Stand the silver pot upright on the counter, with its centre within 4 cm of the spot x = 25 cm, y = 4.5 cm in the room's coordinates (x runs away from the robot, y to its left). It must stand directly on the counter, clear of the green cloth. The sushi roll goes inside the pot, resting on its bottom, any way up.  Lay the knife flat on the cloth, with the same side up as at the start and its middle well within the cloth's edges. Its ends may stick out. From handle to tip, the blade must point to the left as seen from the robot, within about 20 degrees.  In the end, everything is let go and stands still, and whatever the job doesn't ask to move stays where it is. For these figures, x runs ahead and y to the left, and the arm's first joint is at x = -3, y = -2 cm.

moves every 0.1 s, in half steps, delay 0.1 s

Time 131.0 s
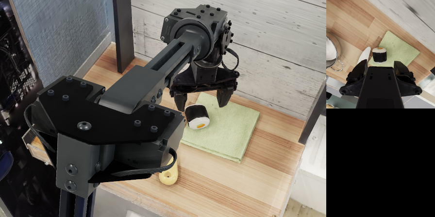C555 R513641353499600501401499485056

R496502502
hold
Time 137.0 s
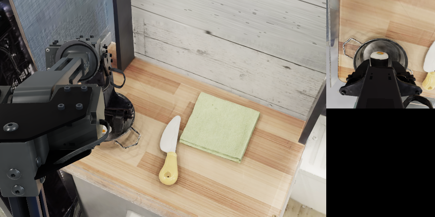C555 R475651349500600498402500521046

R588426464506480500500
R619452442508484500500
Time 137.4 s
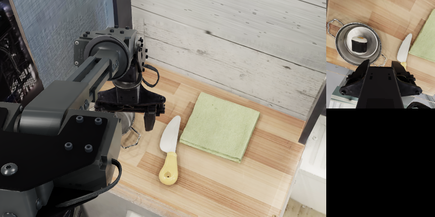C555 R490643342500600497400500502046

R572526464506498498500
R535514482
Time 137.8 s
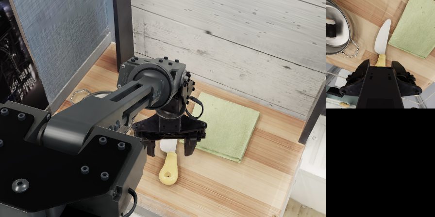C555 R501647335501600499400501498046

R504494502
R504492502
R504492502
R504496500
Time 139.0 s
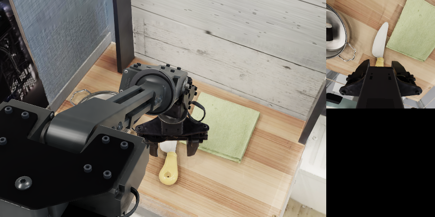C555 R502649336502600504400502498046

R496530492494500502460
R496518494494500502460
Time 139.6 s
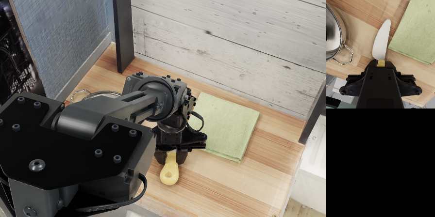C555 R502654336501600503400501498019

R498508498
R498508496
R498508496
R498506498
R498504498
R498506498
R500504498
R500504498
hold
R498504498
R498504498
R500504498
R500504498
R498506498
R498504498
R504474504498498500490
R509444511500496500490
R535442524500460500490
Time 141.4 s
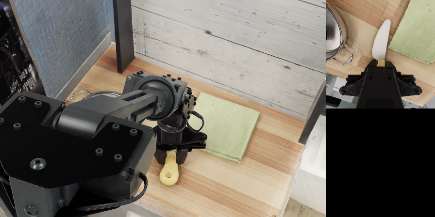C555 R501653335500600500400500498019

R564442543506426498490
R574458546508422498490
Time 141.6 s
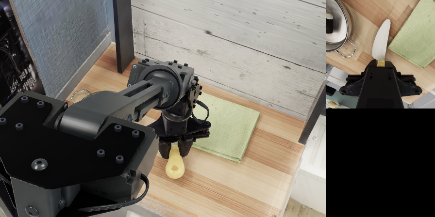C555 R504648338499600499403499476019

R568484534504424500490
R567494529502422500490
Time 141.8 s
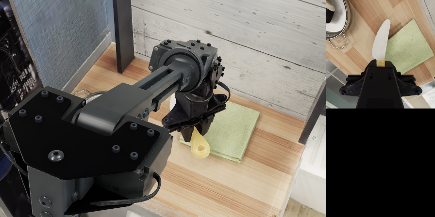C555 R511646343499600501415500447019

R570494532502422498490
R565504527502436498490
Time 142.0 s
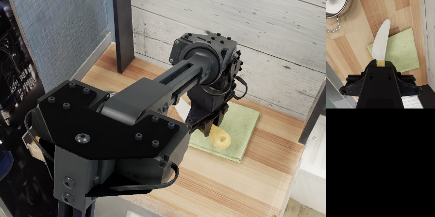C555 R515646345499600501430500429019

R557514525502446500490
R535508512500472500490
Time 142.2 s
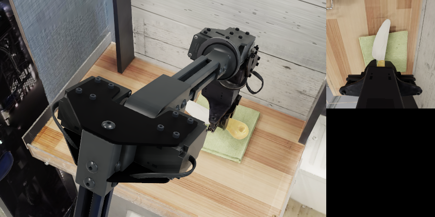C555 R522648349499600501455501411019

R516496503
R506486498
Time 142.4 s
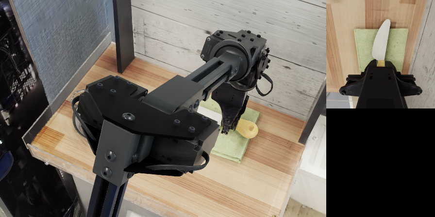C555 R525650350499600501462500408019

R504480502
R504482500
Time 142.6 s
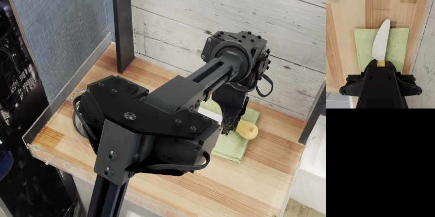C555 R525650349498600500462499408019

R504486502
R504486502
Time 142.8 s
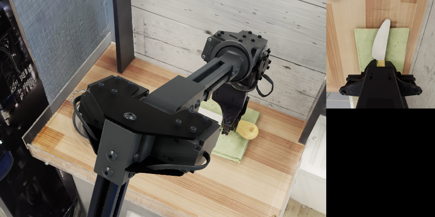C555 R525650349498600500462499408019

R502490502
R500496500
hold
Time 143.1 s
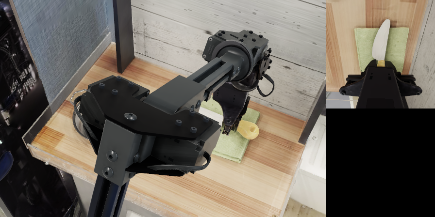C555 R525650349498600500462499408019

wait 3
R500514504
R504528506
R502534504
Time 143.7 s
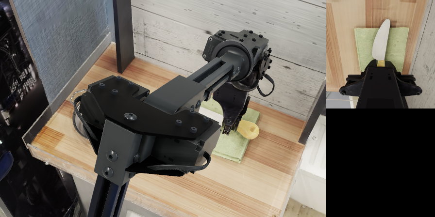C555 R525650349498600500462499408019

R502530504
R498528500498500502521
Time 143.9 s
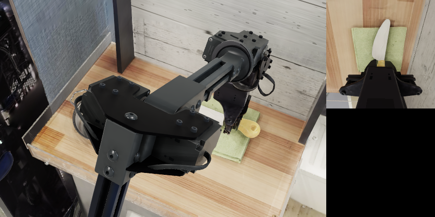C555 R526651350499600501461501408019

R498520500498500502521
R498516498498500500517
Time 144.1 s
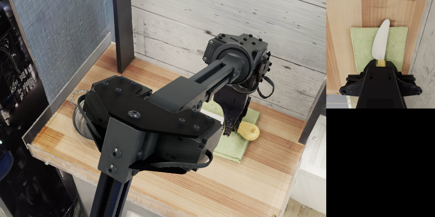C555 R526652350499600501462501408029

R498516498
R498514500
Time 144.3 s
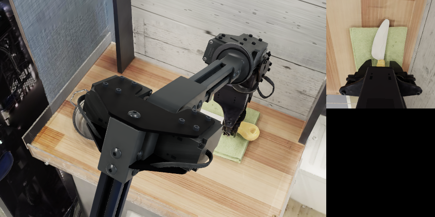C555 R526652350500600502462501408039

R496514500
R498512500
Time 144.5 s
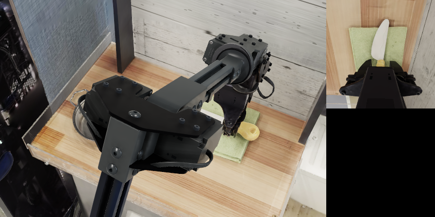C555 R526652350500600502462501408039

R498508500
R498504500
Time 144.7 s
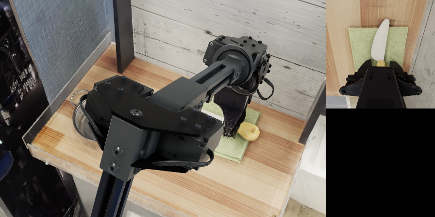C555 R526653350499600501462501408039

hold
hold
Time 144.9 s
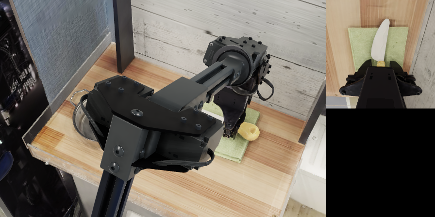C555 R526653350499600501462501408039

hold
R504474504
R504448508
R473428517
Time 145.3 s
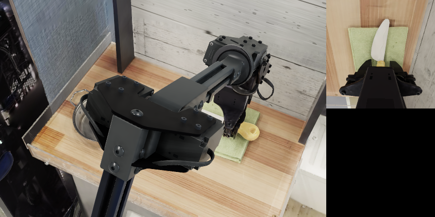C555 R526653350499600501462501408039

R443416527
R406432533502500498486
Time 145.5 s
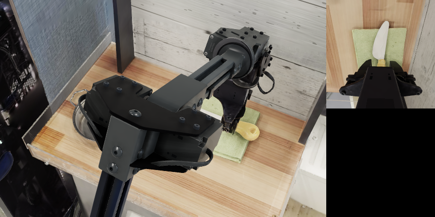C555 R524649351497600498460497409039

R380456536504498496486
R368476531502496498491
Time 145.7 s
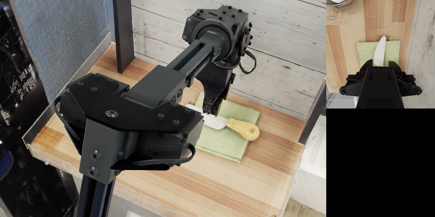C555 R515643355498600499457498410030

R364480529502494498500
R368482527504496498500
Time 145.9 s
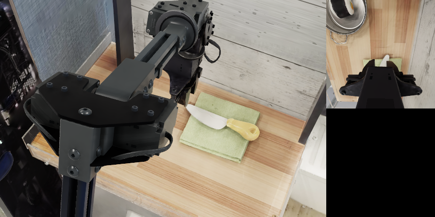C555 R503643358497600498457497410025

R371484525504496498500
R401496519504494498500
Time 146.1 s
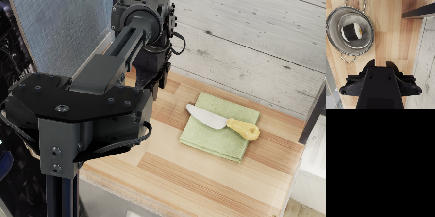C555 R491643360497600498456497411025

R425504514504492498500
R462502508
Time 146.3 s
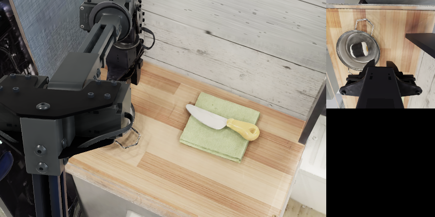C555 R482643362498600499457498410025

R486496503
R496494502
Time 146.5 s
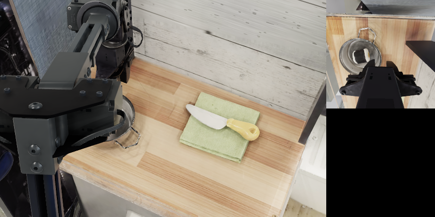C555 R479643362498600500458499409025

R498496500
R498496500
R498494500
R500494500
